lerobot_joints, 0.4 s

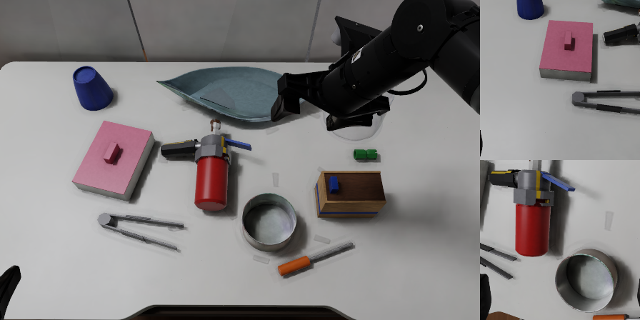R joints 18 90 -78 19 65 10, 321 -121 254, 16 41 -90, 9 -91 -40, 91. L joints 0 0 -30 -6 70 7, 91 285 269, 81 -10 -57, -12 -99 0, 100. Camera 0 -28 706, 48 0 -88, 1 -100 0
{"right_j1.pos": 18.4, "right_j2.pos": 90.4, "right_j3.pos": -77.7, "right_j4.pos": 19.3, "right_j5.pos": 64.6, "right_j6.pos": 10.2, "right_grip.pos": 91, "left_j1.pos": 0.4, "left_j2.pos": -0.3, "left_j3.pos": -30.1, "left_j4.pos": -5.8, "left_j5.pos": 70.1, "left_j6.pos": 6.6, "left_grip.pos": 100}

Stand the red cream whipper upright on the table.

{"right_j1.pos": 24.7, "right_j2.pos": 115.8, "right_j3.pos": -92.5, "right_j4.pos": 25.4, "right_j5.pos": 66.3, "right_j6.pos": 13.0, "right_grip.pos": 90, "left_j1.pos": 0.4, "left_j2.pos": -0.3, "left_j3.pos": -30.1, "left_j4.pos": -5.8, "left_j5.pos": 70.1, "left_j6.pos": 6.6, "left_grip.pos": 100}
